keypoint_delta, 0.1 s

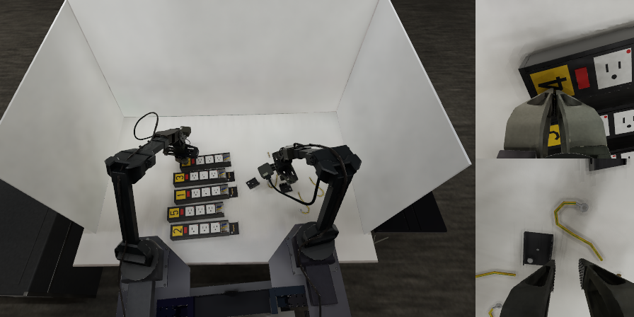R 166 1001 478, -2 100 -1, -36 0 93, 21. L -263 1015 558, 0 100 -3, 99 -1 -15, 0. Camera 1071, -2 87 49, 100 2 0

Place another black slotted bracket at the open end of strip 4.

R501500499501500494498500502 L501497502499500502499500502
